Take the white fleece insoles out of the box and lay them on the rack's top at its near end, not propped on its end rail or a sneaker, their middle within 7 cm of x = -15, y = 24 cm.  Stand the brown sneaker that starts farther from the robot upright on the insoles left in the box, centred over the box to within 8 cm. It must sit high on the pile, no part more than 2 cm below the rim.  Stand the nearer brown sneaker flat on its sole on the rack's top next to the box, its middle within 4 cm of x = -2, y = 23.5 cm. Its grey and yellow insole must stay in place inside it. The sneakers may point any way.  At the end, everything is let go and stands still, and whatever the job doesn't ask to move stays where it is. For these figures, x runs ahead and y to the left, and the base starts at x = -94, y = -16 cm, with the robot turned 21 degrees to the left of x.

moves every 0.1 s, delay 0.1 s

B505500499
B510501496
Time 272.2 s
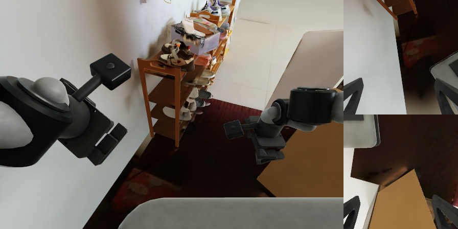C546 R563615321501600501504499600090e616527267 L465563305502583556577534446089e427508210

B515501495
B518501495
B519502494
B519502494
B519503494
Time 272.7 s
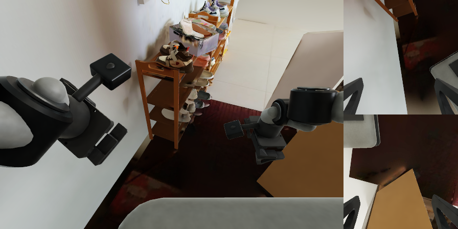C546 R562616321501600501502499600090e616529268 L464565304501583556578534448089e428509208

B519502494
B519502494
B519502494
B519503494
B519503494
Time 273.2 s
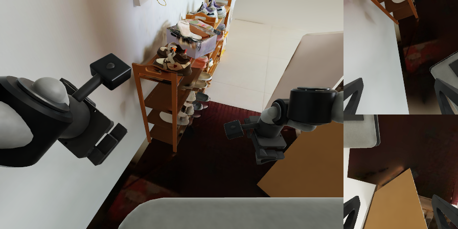C547 R563617319501600501503499600090e616529266 L465566303501583556578534447089e428510207

B519503494
B519502494
B519502494
B519502494
B519502494
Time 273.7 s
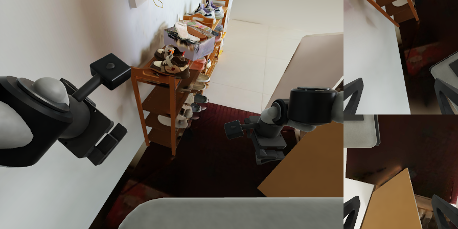C545 R561616320501600501504499600090e614528266 L463564304502583556577534447089e426509209

B519503494
B519503494
B519503494
B519502494
B519502494
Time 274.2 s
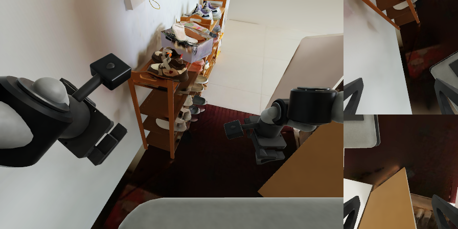C546 R562613321501600501503499600090e615526267 L464562305501583556577534447089e426507210

B519502494
B519502494
B519502494
B519503494
B520503494
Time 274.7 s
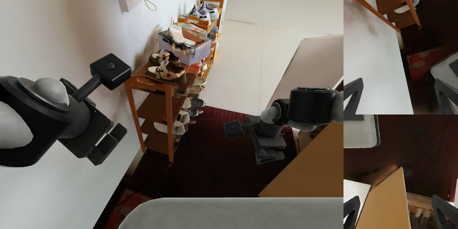C546 R561615324501600501501499600090e615527271 L464564306500583556578534448089e428508210

B520503494
B519502494
B519502494
B519502494
B519502494
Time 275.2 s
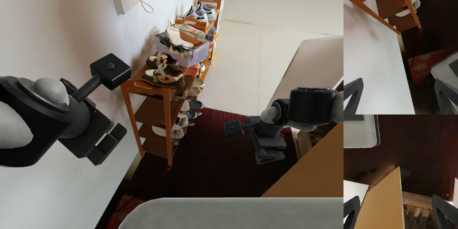C547 R568617323501600501503499600090e621529270 L470566307501583556578534447089e432510211

B519502494
B519502494
B519502494
B519502493
B519502494
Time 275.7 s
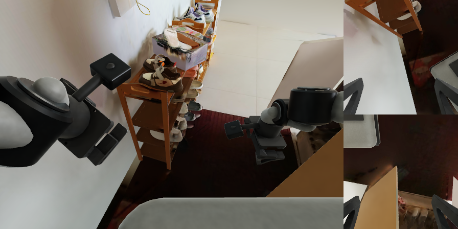C546 R564616323501600501503499600090e617528270 L466565307501583556578534447089e429509211

B519502494
B519502494
B519502494
B519501494
B519501494
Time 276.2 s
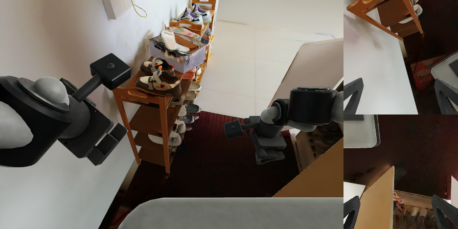C546 R562614320501600501503499600090e615526267 L464562304501583556578534447089e427507208

B519501494
B520501494
B520501494
B520501494
B519501494
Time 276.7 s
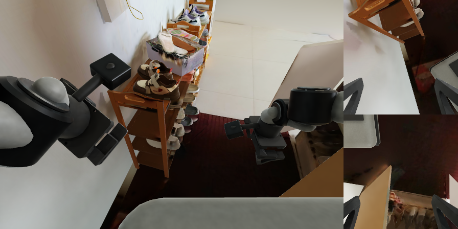C547 R562615321501600501503499600090e615527267 L464563305501583556577534447089e426508210

B519501494
B519501493
B519501494
B519501494
B519501494
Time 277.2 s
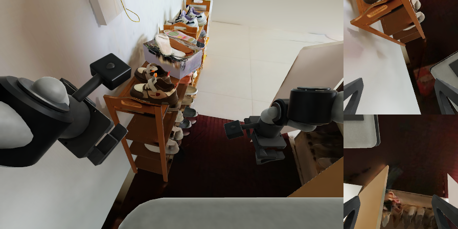C545 R564613326501600501503499600090e617525272 L466561309501583556578534447089e429506213

B519501494
B519501494
B519501494
B520501494
B520501494
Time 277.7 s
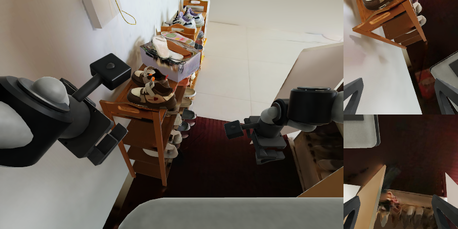C546 R561614320501600501504499600090e613526266 L462563305502583556577534446089e424507210

B520501494
B519501494
B519501494
B519501494
B519500493
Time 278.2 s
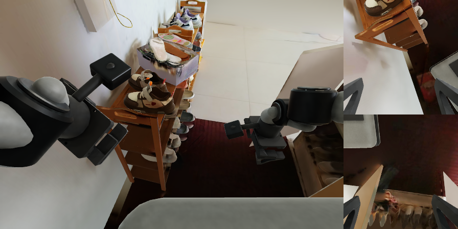C547 R562616322501600501504499600090e615528268 L464564307502583556577534446089e426509212

B519500493
B519501494
B519501494
B520501494
B520501494
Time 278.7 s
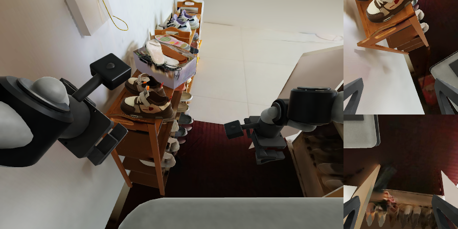C546 R563615322501600501502499600090e617528269 L465564305501583556578534448089e429508209

B520501494
B519501494
B519501494
B519501494
B519501494
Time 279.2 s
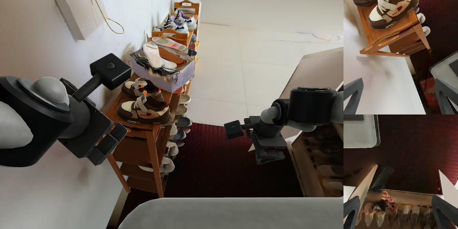C546 R560618321501600501501499600090e615531269 L463567302500583556579534449089e428511206

B519501494
B519501494
B519501494
B519501494
B520501494
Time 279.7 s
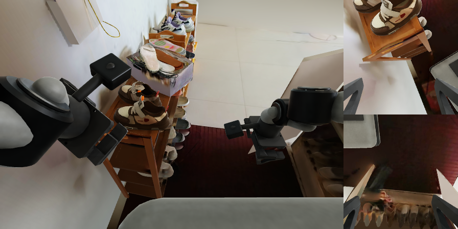C546 R563616321501600501504499600090e616529267 L465565305501583556577534447089e427510210

B520501494
B520501494
B519501494
B519501494
B519501494
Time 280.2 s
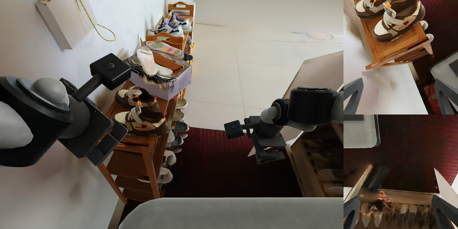C547 R562617322501600501505499600090e614529267 L463566307502583556577534446089e424510212

B519501494
B519501494
B519501494
B519501494
B520501494
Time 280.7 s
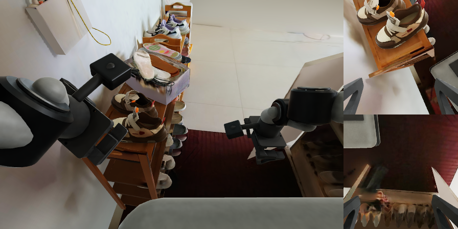C546 R563616322501600501503499600090e616528268 L465565306501583556578534447089e427509210

B520501494
B520501494
B519501494
B514501496
B509500497
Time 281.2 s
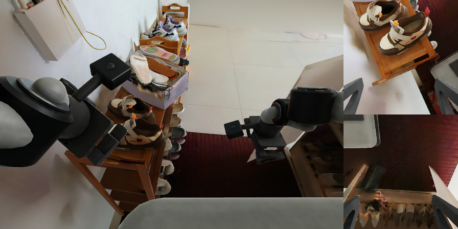C546 R562615322501600501502499600090e615527268 L464564305501583556578534448089e427508208

hold
hold
hold
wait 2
R497499501500497500500 L499500500499502501500
R495497501500494499500 L498499499498505501500
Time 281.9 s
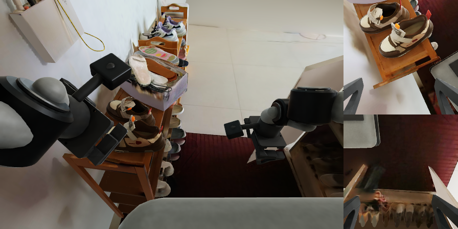C547 R561618322501600501502499600090e615530269 L464567305501583555578534447089e427512209

R489493502501487499500 L496497498495510503500
R484489504502482498500 L494494499493514505500
R477484506503475497491e490481508 L490491499490519507500
R471481508503470497491e488479509 L488490497488523508500
R470477512504467497491 L487489497487525508500e496509497
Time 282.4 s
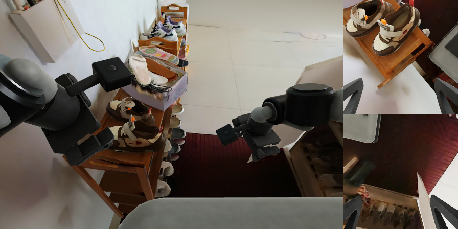C547 R553614322503600503470498595083e612526271 L461566303507591541558530424089e428512207

R471477513505466496495 L488490497486527508500e495506501
R471480509503466496492 L489497494484526507500
R470481508503466496495 L490500492483525507500
R470481509504467496492e486487514 L487495497488521507500
R470481510504467496495e484487516 L490496496489518506500
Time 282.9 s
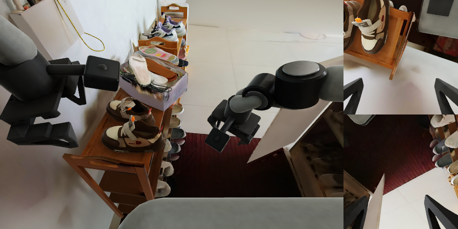C547 R537604326503599511420496560069e607521277 L456561301507599514511513402089e427513208

R468482510504466496492 L492497497491514505500
R467483510504466497495 L493496499493512504500
R467486510503466496493 L495498499495508503500
R466487510503466496495 L496499500497504502500
R464490509504466497493 L498500500e496501503
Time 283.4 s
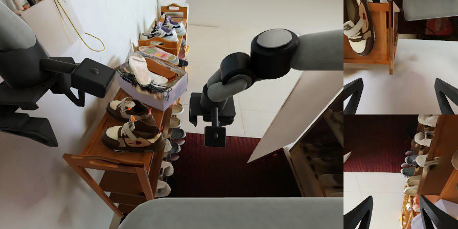C547 R522597329500599517400499507058e600518285 L453560300502600501490501401089e428508211

R463492508504466497500 L498500500e496503502
R461495508503466497494 L500505497
R459497508503466497500 L500505497
R458500507502466498494 L500502498
R459502505501467498500 L500501498
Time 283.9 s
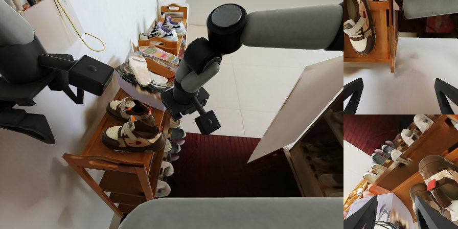C547 R503592335494597522418508443046e584522299 L452559301500600501488501401089e427508212

R464503504501472498500 L500502498
R468502502501476498500 L500502499
R475503501501481499500
R479502501500484500500
R486503500499490500495
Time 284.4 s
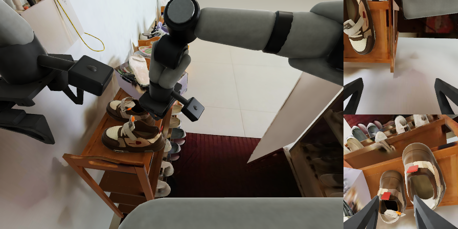C547 R488593338488597522452513413043e569531308 L452559300501600501488501401089e427508212

R490502500500494500495e490500502
R496501499500497500500e495495500
hold
hold
hold
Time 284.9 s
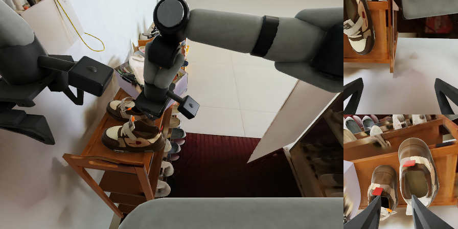C547 R485593338486597520459513410038e565533309 L452559300501600500488500401089e427508212

hold
R498504501
R496508501
R492517501
R489526502e488509502
R488533502e486512502
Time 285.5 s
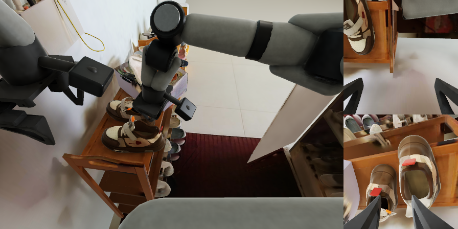C547 R483595338486597521459513410038e563535310 L452559300501600500488500401089e427508212

R488532502
R490527502
R493524501
R496517500e493499500
R497511499e494491499
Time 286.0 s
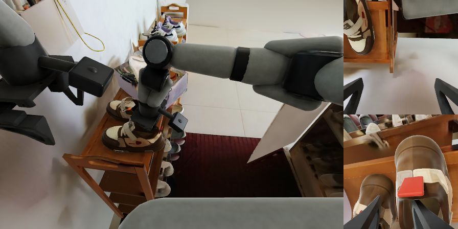C547 R479609341486597522458514410038e558543310 L452559300501600500488500401089e427508212

R499502502
hold
hold
hold
hold
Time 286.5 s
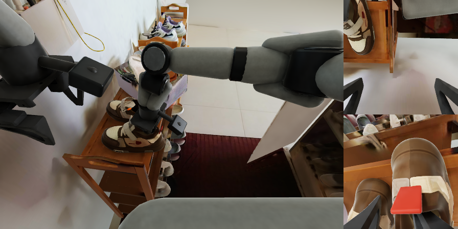C547 R479612340486597521458513410038e557541310 L452559300501600500488500401089e427508212

R499501500500500500462
R499500500500500500462
R500500500500500500479
R500500500500500500489
R500500500500500500489
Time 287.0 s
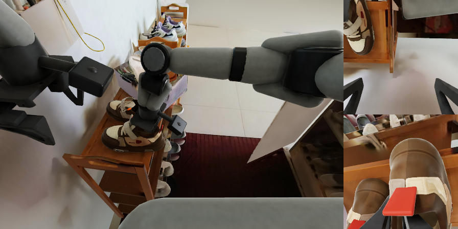C547 R478613340486597520459513410013e557541310 L452559300501600500488500401089e427508212

R500500500500500500489
R500496500
R500491499
R500478499
R499467499e498467497
R498454500e497457495
R497448499
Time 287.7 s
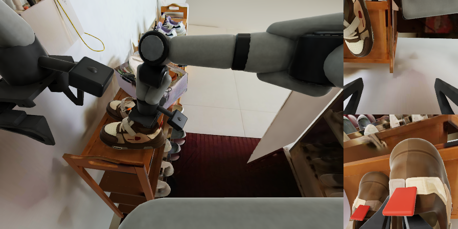C547 R479605339487597520458513410013e557533309 L452559300501600500488500401089e427508212

R498452498
R500457498
R511470498500502500490e507469489
R519477499500505500490e514470487
R535487500501508500490
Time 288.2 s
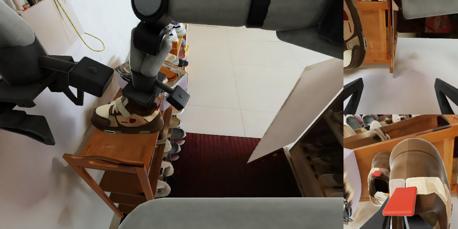C547 R480586338487597520457512411013e559517305 L452559300501600500488500401089e427508212

R545494500501510500490
R556497501501513499490 L502500504500502501500
R560496502501514500490 L504500509501504502500
R560496500501513500490 L509501521502508503500
R560498500501513500490 L513500532503511504500
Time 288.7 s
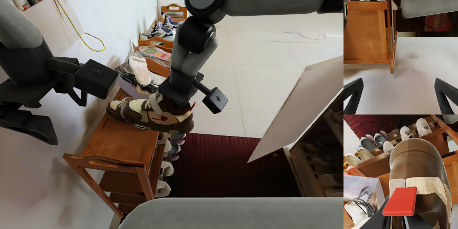C547 R505585337491597521441512421013e577509296 L453560302498600500484500401089e427506216

R559503500501511500490 L517502544503515505500
R559507499501508500490 L521504551503518506500
R556512499501505501490 L523505555503519507500
R552517497499503501490 L523506556503520508500
R545518496 L523507557503521508500
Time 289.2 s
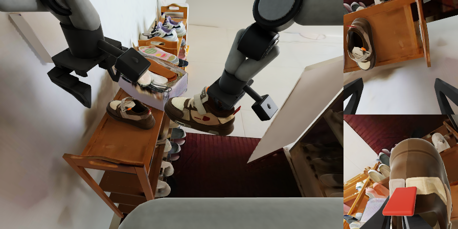C547 R534588338495597524430514430013e596509284 L462561326488599508457502410089e432493239

R538514497 L523509557504521507500
R528510497 L520511558504520506500
R523508497 L518513558504520505500
R514504498 L515516558504519504500
R508501499 L512519558504519504500e521515548
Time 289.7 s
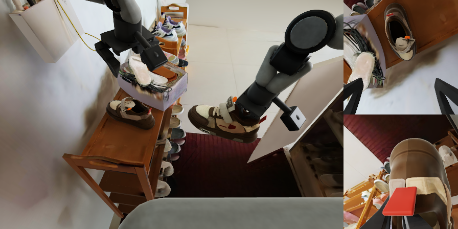C547 R551596337496597523429513431013e605514276 L470565355481596521427501431089e440492267

R502499500 L508522556504519503500e521518545
R499498499 L508521554504518503500
R498497499 L507520547503515502500
R497497500 L506519541502514501500
R498497501 L505516532502511500500
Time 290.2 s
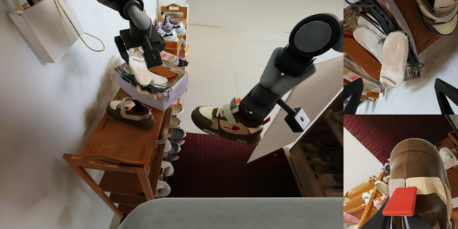C547 R553596336496597523429513431013e606514275 L472574383483592534410499457089e449502287

R498497500 L504513526502508500500
R498497500 L505508517501506500500
R498497501 L505505511500504499500
R497497500 L504502505
R497497501 L502500502
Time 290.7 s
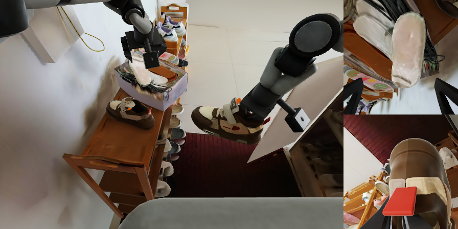C547 R553596336496597523429513431013e606514275 L473579393485591538406499467089e454509296

R498497500 L502499501
R498497500 L502499501
R498497500 L502499501
R497497500
R497497500
R498498500
R498499500
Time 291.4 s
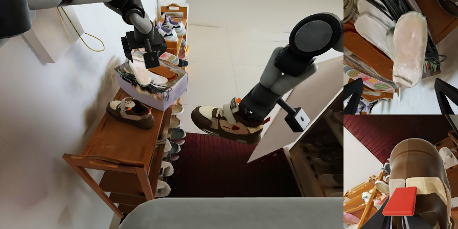C547 R553596336496597523429513431013e606514275 L473579393486591538405499467089e454509296

R498499500
hold
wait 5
L497504501
L495508502
L489518504
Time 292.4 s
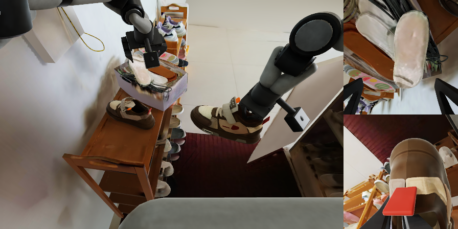C547 R552596336495597523429513431012e606514275 L473580393487592538405500468089e454510297

L486525505
L486532507
L487534509500499500500
L494530509
L497525508
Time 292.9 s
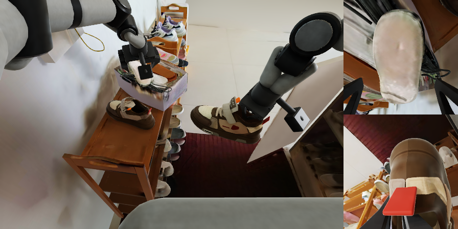C547 R552596337495597523429513431012e606514275 L467593397487592538406500467089e454517300

L500516507
L500510504
L500505501
hold
hold
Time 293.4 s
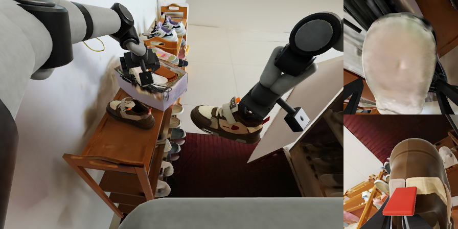C547 R552596337495597523429513431012e606514275 L466599399487592538406500467089e457522303

hold
L499499501500500501494
L499499501500500501494
L500500500500500500488
L500500499500500500488
L500500499500500500488
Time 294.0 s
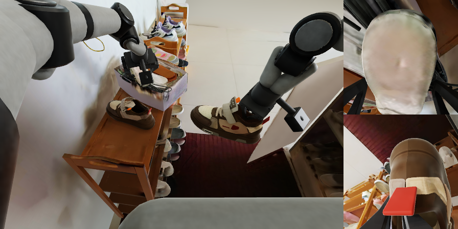C547 R552596337495597523429513431012e606514275 L466599400487591538406500467076e457522303

L499500500500500500488
L500500500500500500488
L500500500500500500488
L500500500500500500488
L501501499500500500488
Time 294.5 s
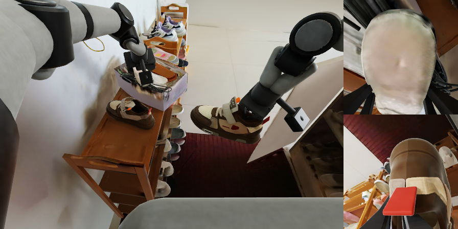C547 R552596337495597523429513431012e606514275 L466599400487591538406500467052e457522303

L501501499500500500488
L500500500500500501488
L500500500500500500488
L500500500500500500488
L500500499500500500494
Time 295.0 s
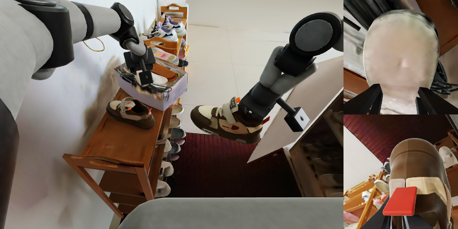C547 R552596337495597523429513431012e606514275 L466599400487591538406500467037e457522303

L500501499500500500494
L501496498500500500494
L501491497500500500504
L503480493
L503469491
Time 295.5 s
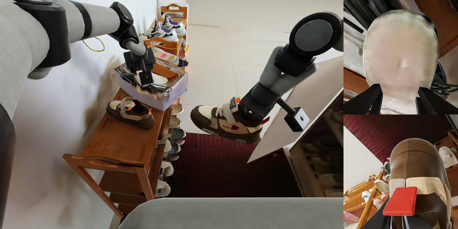C547 R552596337495597523429513431012e606514275 L467598398488592537406501467037e455520302

L501466484501495501500
L498469476501491501500
L495481462501484501500
L492487453501478501500
L491493445500475501500
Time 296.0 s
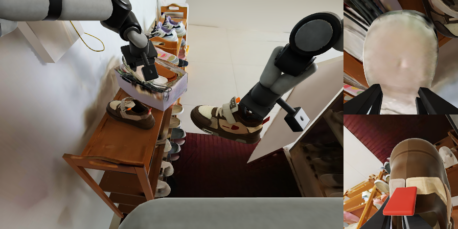C547 R552596337495597523429513431012e606514275 L468587385481592535413501452037e448508291

L491493445501474501500
L491495443501474501500
L491497443500474501500
L491499443500474500500e500481474
L492500443500475500500e502483476
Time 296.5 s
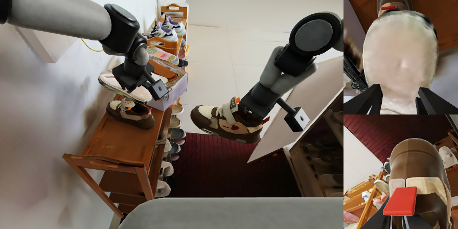C547 R552596337495597523429513431012e606514275 L464588355467592522445500417037e442498276

L493504445501476501500
L494508447501477501500
L494520455500482500500
L495529464500486500500
L497541476499492500500
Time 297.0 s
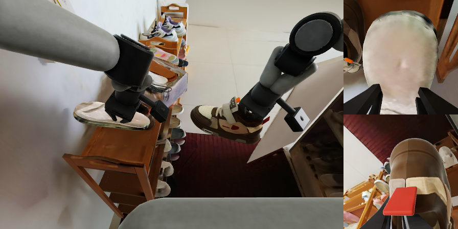C547 R552596337495597523429513431012e606514275 L461593331460591509481502402037e441495271

L498551481497497500500
L500548488
L499544490
L498534494
L499527495
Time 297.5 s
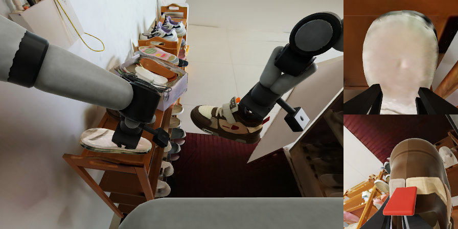C547 R552596337495597523429513431012e606514275 L461615325460591507485501401037e439507283

L499517497
L498511498
L498505500
L499502500
hold
